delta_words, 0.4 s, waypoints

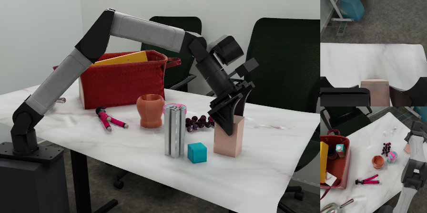R 193 357 873, 56 76 -33, -51 1 -86, 74. Camera 432, 0 32 95, 100 1 0

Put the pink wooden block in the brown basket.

R left 5 up 5 near 1 tipaway 0 open 1
